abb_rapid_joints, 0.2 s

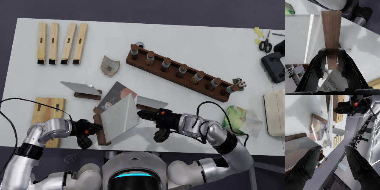R joints -63 -91 32 -33 25 -23 52, 204 -36 281, 24 74 -62, 9 62 78, 52. L joints -98 107 -109 -19 -17 -58 -54, 159 142 163, -4 -57 -82, -41 76 -51, 23. Camera 155 2 849, 20 -5 -98, -2 -100 5
T_ROB_R: MoveAbsJ [-63.2,-90.8,31.8,-33.4,25.0,-22.6,52.4], vmax, fine, tool0;
T_ROB_R: g_MoveTo 52.2;
T_ROB_L: MoveAbsJ [-97.9,107.1,-108.7,-19.2,-17.1,-57.7,-53.6], vmax, fine, tool0;
T_ROB_L: g_MoveTo 22.7;

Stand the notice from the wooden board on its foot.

T_ROB_R: MoveAbsJ [-63.1,-90.7,31.9,-33.1,25.1,-22.7,52.4], vmax, fine, tool0;
T_ROB_R: g_MoveTo 51.5;
T_ROB_L: MoveAbsJ [-98.0,107.3,-108.5,-19.6,-17.6,-57.4,-53.7], vmax, fine, tool0;
T_ROB_L: g_MoveTo 0.0;
